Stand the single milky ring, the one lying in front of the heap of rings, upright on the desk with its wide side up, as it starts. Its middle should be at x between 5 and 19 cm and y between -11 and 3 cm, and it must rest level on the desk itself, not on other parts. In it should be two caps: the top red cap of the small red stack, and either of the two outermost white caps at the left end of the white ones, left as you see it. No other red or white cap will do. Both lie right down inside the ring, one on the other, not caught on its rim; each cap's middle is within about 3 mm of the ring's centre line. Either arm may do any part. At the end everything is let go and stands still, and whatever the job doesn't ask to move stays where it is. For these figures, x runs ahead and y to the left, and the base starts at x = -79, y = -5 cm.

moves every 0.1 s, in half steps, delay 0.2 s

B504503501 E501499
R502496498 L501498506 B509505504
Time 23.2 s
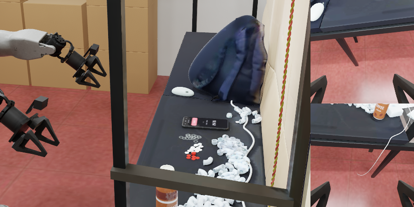C523 R428664547578558477481486403089e279638582 L449668688578562493480514403089e299637709 E500547

R504496497 L501498506 B513508505
R501498496 L501498504 B516510506
R502498498 B517510506
R502498498 B517510507
R502498498 B517510507
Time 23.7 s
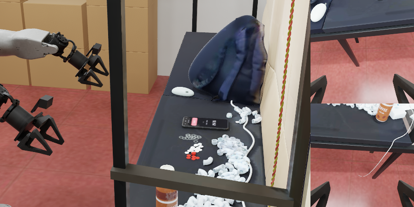C523 R431664548578558477482486403089e282638583 L451668690578562493481514403089e301637710 E500547

B517511507
B517511507
B517511506
B517511506
B517511506
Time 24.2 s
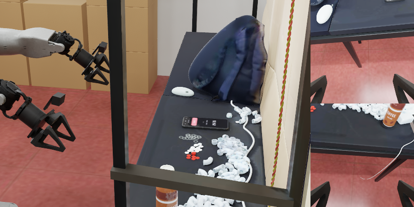C523 R439664554579558479484486402089e290638585 L457668696578562495483514402089e306637713 E500547

B517511506
B517511507
B517510507
B517510507
B517510507
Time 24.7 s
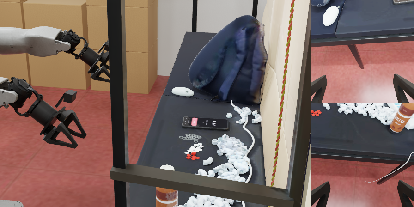C523 R446664558579558480485486402089e296638588 L461668701578562496484514402089e310637715 E500547

B517511506
B518511506
B518511506
B518511506
B517511507
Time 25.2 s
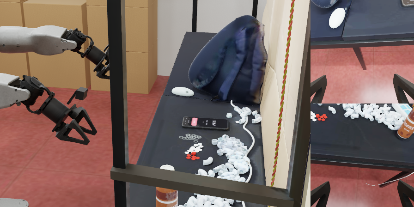C523 R454664564580558482487486402089e303638590 L467668706578562498486514402089e315637718 E500547

B517510507
B517510507
B517510507
B517511506
B517511506
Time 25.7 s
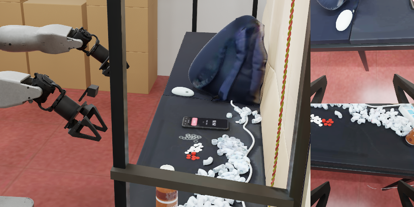C523 R461664569580558483489486402089e310638593 L472668712579562499488514402089e320637721 E500547

B517511506
B517511507
B517510507
B518510507
B518510506
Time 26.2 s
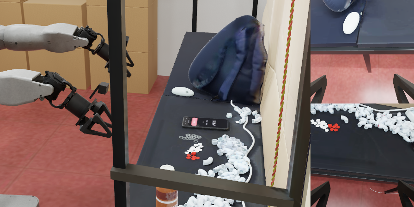C523 R468664574580558484491486401089e317638595 L476668717579562500489514402089e325637724 E500547

B518511506
B517511507
B517511507
B517511507
B517510506
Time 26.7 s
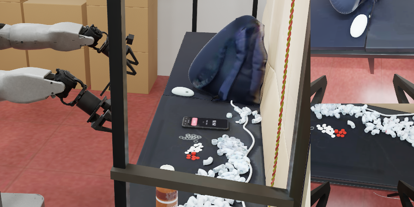C523 R475664580580558486493486401089e324638598 L481668723578562502491514401089e329637727 E500547

B517510506
B517510506
B517511507
B518511507
B518511507
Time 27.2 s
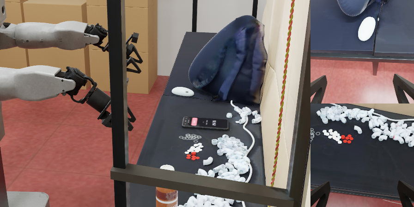C523 R482664585581558487494486401089e330638601 L485668728578562503493514401089e334637730 E500547

B518511507
B517511506
B517510506
B517510506
B517510506
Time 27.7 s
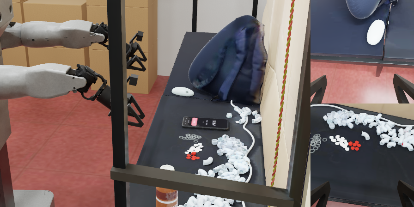C523 R489664591581558489496486401089e337638604 L490668734578562504495514401089e338637733 E500547

B517510507
B517511507
B518511507
B518511507
B518511506
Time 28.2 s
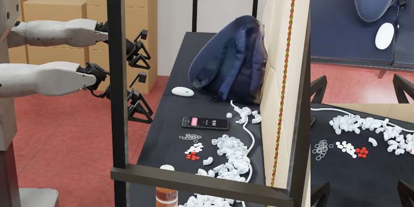C523 R496664597581558490498486401089e344638607 L494668740578562506496514401089e342637736 E500547

B517510506
B517510506
B517510506
B517511507
B518511507
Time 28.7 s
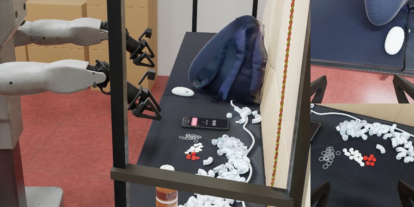C523 R503664602581558491499486401089e350638611 L498668746578562507498514401089e347637739 E500547

B518511507
B518511507
B517510506
B517510506
B517510506
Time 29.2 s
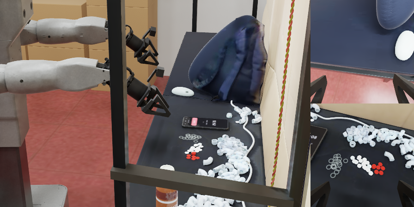C523 R509664609581558493501486401089e357638614 L503668752578562509500514401089e351637742 E500547

B517510507
B517511507
B517511507
B518511506
B518510506
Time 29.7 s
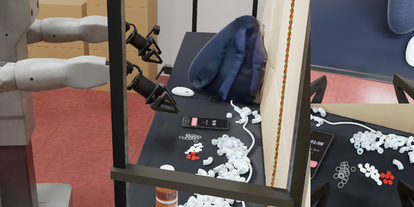C523 R516664615581558494503486401089e363638617 L506668758578562510502514401089e355637746 E500547

B518510506
B517510507
B517510507
B517511507
B517511507
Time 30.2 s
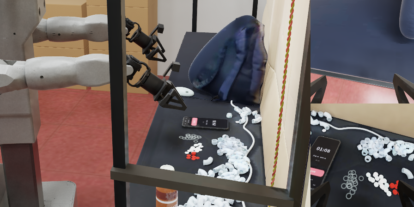C523 R522664621582558496505486401089e370638621 L510668764578562511503514401089e360637749 E500547

B518511506
B513508504
B509505502
B505503501
hold
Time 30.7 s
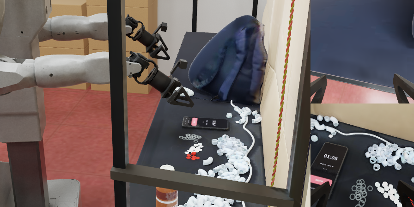C523 R528664627582558497506486401089e375638624 L514668770577562512505514401089e363637753 E500547

hold
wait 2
R506506494502502506500
R511512491503506512500
R523520486506510521489
R534522481508514525489
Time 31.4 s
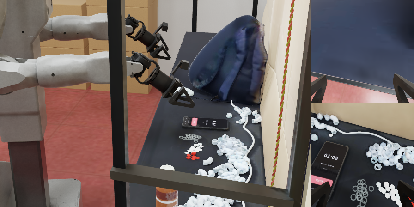C523 R529665627580560496506486401089e378637626 L515668770577562513505514401089e364637753 E500547

R540528479510516529486
R542528481510518531492
R542530481512518531486
R541526485511516533491e604446303 Le500504500
R541530469511516537486e620434275 L500496500e500512502
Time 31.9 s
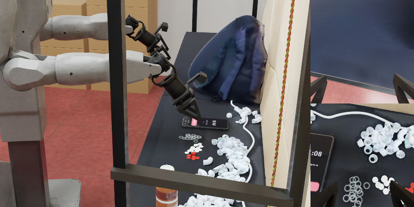C523 R535674622562578492495493400067e393635629 L514669770577562513505514401089e364637753 E500547

R538554427508526553492e645416285
R537560413506528555484e649408319 L500508500
R539552413506526553490e646408357 L500504500
R541540411504526546495e635412390
R535532410501524538500e613424415
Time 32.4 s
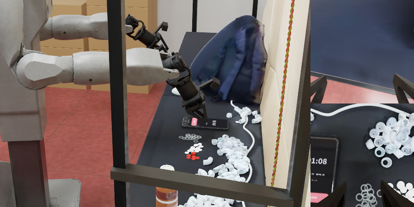C523 R541680626550587496491501400042e407629611 L514668770577562513505514401089e364637753 E500547

R531522416498520526500e585438437
R527510436497514514500e560456457
R521502462498506506500
R515498487
R504510506
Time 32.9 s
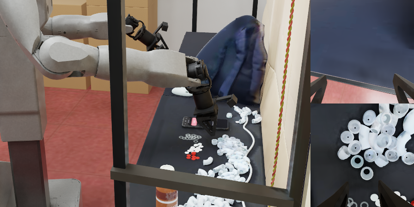C523 R547685614531595493479500402039e425617598 L514668770577562513505514401089e364637753 E500547

R495522508e508488475
R498522506e510484469
R501510492
R514488473496504496500
R511488485e505494486
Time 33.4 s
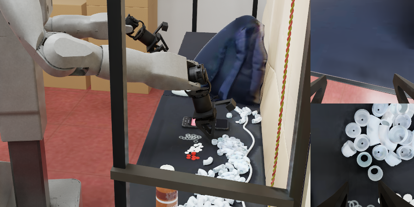C523 R545691618528596496480501402039e427614596 L514668770577562513505514401089e364637753 E500547

R504496498
hold
hold
hold
hold
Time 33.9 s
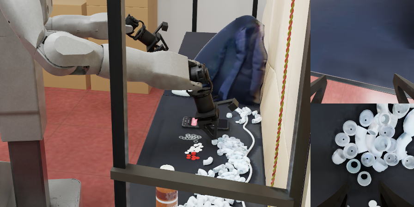C523 R547689614530595493478499402039e428613594 L515668771577562513505514401089e364637753 E500547

hold
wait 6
R500508500500500500492
R500512500502500500492
R500516502502500500495
R498520498e511486485
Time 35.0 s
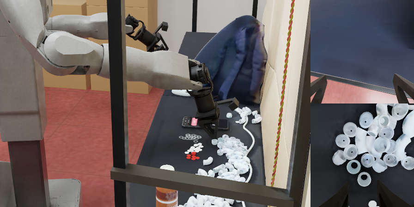C523 R547689614530595493478500402033e428612593 L515668771577562513505514401089e364637753 E500547

R498520502e513484483
R502512494
R505508488
R500512496
R498512502e509490489
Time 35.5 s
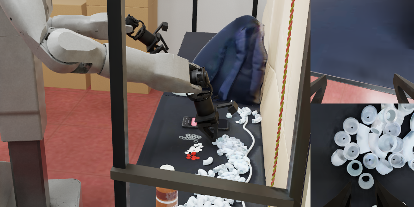C523 R547692615530595494479500402030e430610592 L515668770577562513505514401089e364637753 E500547

R498510502e511486487
R504502496
R507498491
R502502496500500500483
R500504500500500500483
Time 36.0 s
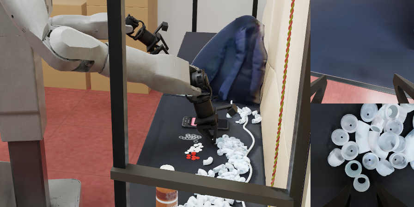C523 R547694614530595493479500402030e431609590 L515668770577562513505514401089e364637753 E500547

R500504500500500500491
R500504500e504496496
R500504500e504496494
hold
R500504498500500500506
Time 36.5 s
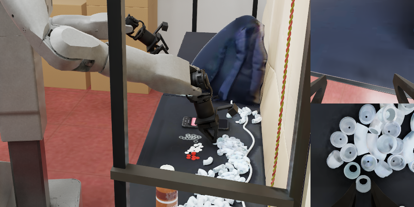C523 R547694614530595493478500402018e432608590 L515668770577562513505514401089e364637753 E500547

R498504500
R498500500
R498496498
R500488498
R500480502
R494478500500496500500e503480468
R488476495500492500500e499474458
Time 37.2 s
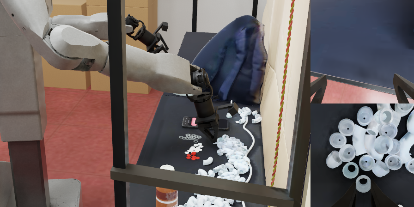C523 R547692614530595493478500402018e432607588 L515668770577562513505514401089e364637753 E500547

R474482476498484500500
R468478467498480498500
R445492462498472500500
R431504460498468502500
R417516457496464504500e461448413
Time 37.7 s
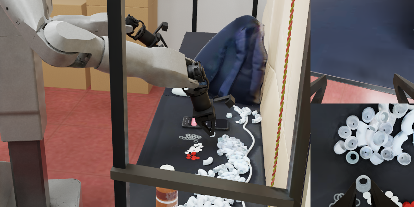C523 R543686612532595499491502400018e429601577 L515668770577562513505514401089e364637753 E500547

R421510456496464502500e464440417
R453498462498476500500
R469482461498480496500
R464484469500474494500
R459498491502478500500
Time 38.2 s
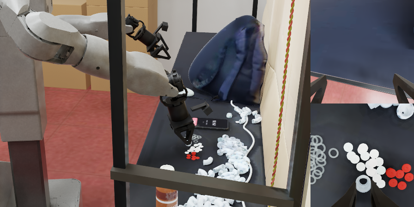C523 R525690604529596506518500402018e420591560 L515668770577562513505514401089e364637753 E500547

R464500475498484500500e491462467
R466502477498482500500e490462469
R469502488500484500500
R495494484498492496500
R497500492500492496500
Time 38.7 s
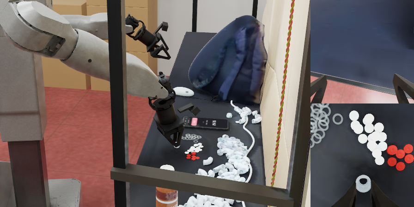C523 R514690601527596512536502407018e416583552 L515668770577562513505514401089e364637753 E500547

R492514499
R492522501
R498516504
R500514504
R497518508e512500505
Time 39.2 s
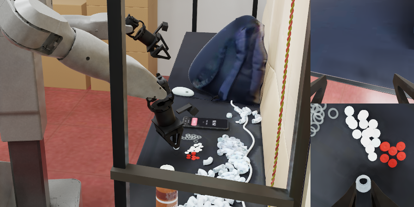C523 R514690598529595512540500408018e415582551 L515668770577562513505514401089e364637753 E500547

R497520508e514500505
R502514506
R511502507
R505506508
R499508508
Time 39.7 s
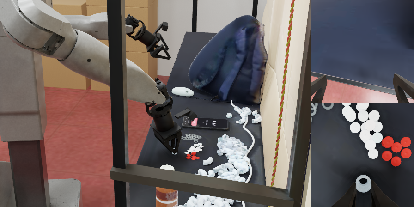C523 R513694597528595512540499408018e416582551 L515668770577562513505514401089e364637753 E500547

R500508506
R500506506
R500504506
R499504508
R499504508
R500504506
R500502502
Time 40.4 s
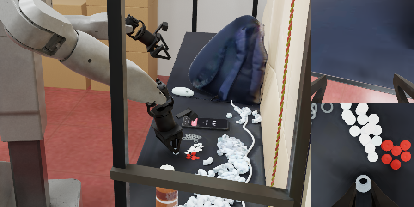C523 R514694597529595512540500408018e417582552 L515668770577562513505514401089e364637753 E500547

hold
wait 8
R500504500500500500517
R500502500500500500517
R500502502500500500511
hold
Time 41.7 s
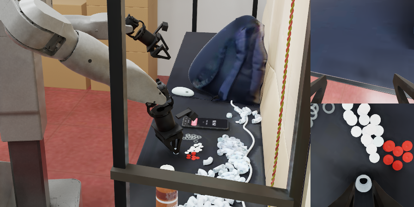C523 R514694598529595512540500409028e417582552 L515668770577562513505514401089e364637753 E500547

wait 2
R502498500
R500496500
R500488498
R502480498
R510476501498498502500
R518474499496496504500
R533476511493490508500
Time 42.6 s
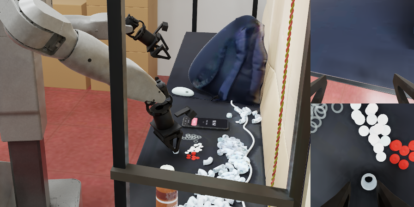C523 R513693600527595513541501409034e417582552 L515668770577562513505514401089e364637753 E500547

R542484521491486509500
R557490539491480513500
R562494551491476515500e594494560
R570492550489476515487e603486568
R575486544489476515487e603482572
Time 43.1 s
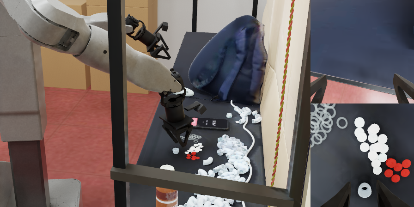C523 R519690603516598509552499414034e426581557 L515668770577562513505514401089e364637753 E500547

R568484527489482509494e580484560
R566482531491484507500e570488558
R550486530493486508500
R536494523494490506500
R527502516496492506500
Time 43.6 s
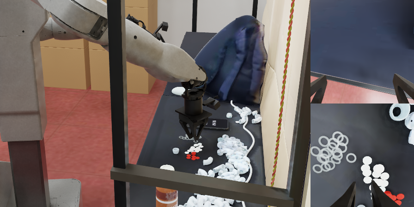C523 R531689611504600504565500424020e443579570 L515668770577562513505514401089e364637753 E500547

R521506510496494504500
R514506503
R506506504
R500512500
R498516496e493522508
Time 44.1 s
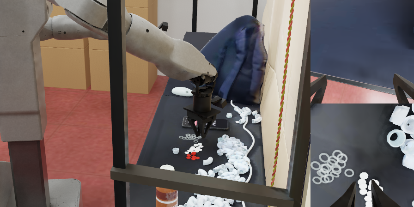C523 R536689614501600500569500427020e450578578 L515668770577562513505514401089e364637753 E500547

R500516498e493522508
R494518500
R488520499
R494514500
R498510498
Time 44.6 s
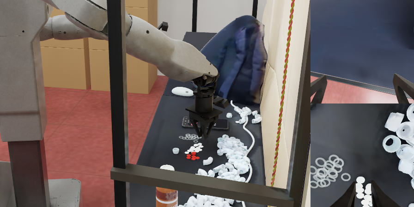C523 R537690614502600500569499428020e450580579 L515668770577562513505514401089e364637753 E500547

R498508500
R496508500
R496506498
R498506498
R498506498
R496506498
R496504500
R498504500
hold
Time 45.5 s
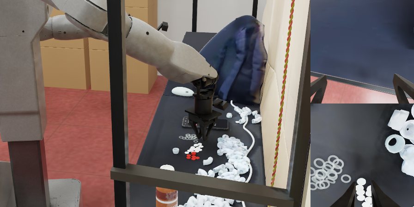C523 R537691613502600500569499427020e450581580 L515668770577562513505514401089e364637753 E500547

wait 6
R498506500
R496508498
R492510497
R492512495
R496510498
R498508498
R500506500
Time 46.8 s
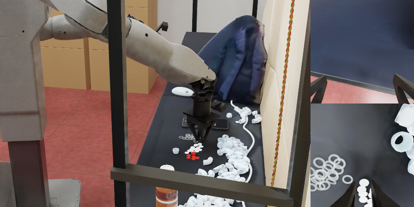C523 R535693613501600500569499428020e449582579 L515668770577562513505514401089e364637753 E500547

R502504500
R502504498
R504502498
hold
hold
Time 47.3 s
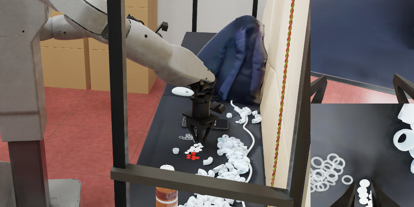C523 R535694613501600500569499428020e449582579 L515668770577562513505514401089e364637753 E500547

hold
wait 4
R500504500
R502506500
R500508500
R500508500
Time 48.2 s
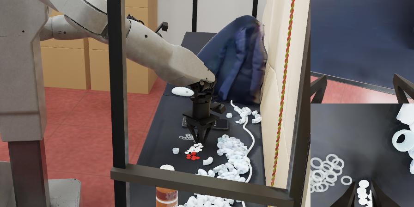C523 R535694613501600500569499428020e449582580 L515668770577562513505514401089e364637753 E500547

R498508502
R498508502
R498508500
R498508500
R496508500
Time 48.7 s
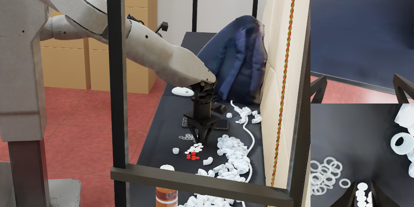C523 R536695613502600500569499427020e450583581 L515668770577562513505514401089e364637753 E500547

R496508500
R494506500
R496506500
R496506500
R496506498
R496506500
R496506500
R496506500
R496504500
R496504500
R496504500e494512502
R496504498e494512502
R494506500
R498504498
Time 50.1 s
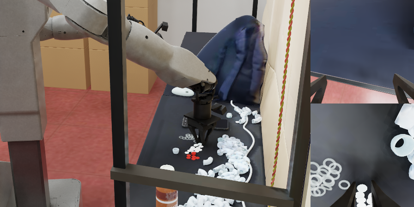C523 R536695613502600500569499428020e449583581 L515668770577562513505514401089e364637753 E500547

R498504498
R498504498
R498504498
R498504500
R496504500
R494504498
R494504498
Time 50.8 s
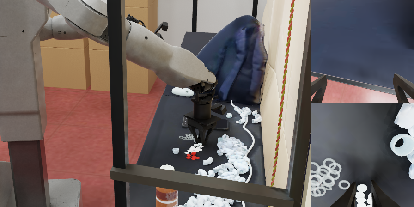C523 R536695613502600500569499427020e449584581 L515668770577562513505514401089e364637753 E500547

R494504498
R494504500
R494504500
R494504498
R494504498
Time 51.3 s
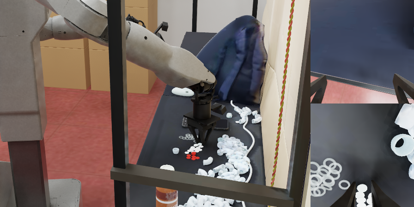C523 R536695613502600500569498428020e449584581 L515668770577562513505514401089e364637753 E500547

R494504498
R496504498
R496504500
R496504500
R496504500
R496504498
R498502500
R496504500
R498502500
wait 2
R498504500500498502494
R498502498500498502494
R500502500500500500491
R502502496498500498495
R502502496
R502502496
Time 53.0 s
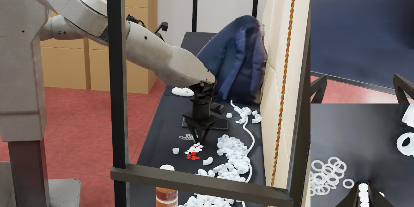C523 R535696614501600501569500428012e449584580 L514668771577562513505514401089e364637753 E500547

R504502494
R504498494498500500506
R502494496
R502486498
R502476496
R499466490500498496500
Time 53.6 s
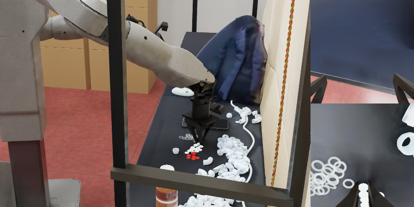C523 R534696614501600500569500428012e448584580 L514668771577562513505514401089e364637753 E500547

R499454484502496494500
R486452469502494494500
R477452458500494494500
R485462463500496494500
R489468467501496492500
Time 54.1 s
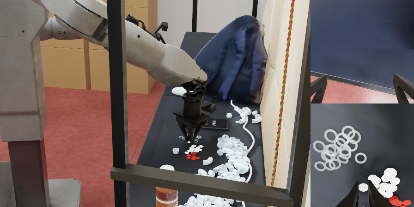C523 R527693611498600500571502430012e444581573 L514668771577562513505514401089e364637753 E500547

R490472475501494492500
R487474485502494494500
R497480484502496494500
R505484486502496494500
R509486491502496494500
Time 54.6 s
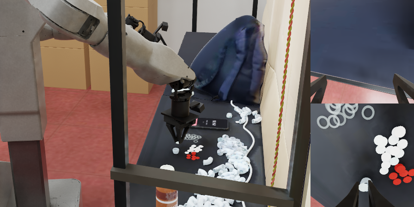C523 R516689602498600500574501433012e436576561 L515668771577562513505514401089e364637753 E500547

R508488497502498494500
R516486501500498494500
R522490504500498494500
R528492506503498492500
R529494508503498492500
